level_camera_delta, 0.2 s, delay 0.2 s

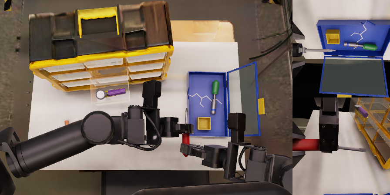R 125 793 -9, -70 69 20, 71 71 1, 20. L 118 792 48, 70 71 0, 71 -70 1, 37. Camera 975, 0 98 18, 100 0 0

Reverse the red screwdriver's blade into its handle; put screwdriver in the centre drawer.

R500500500500500500480 L500500500500500500463
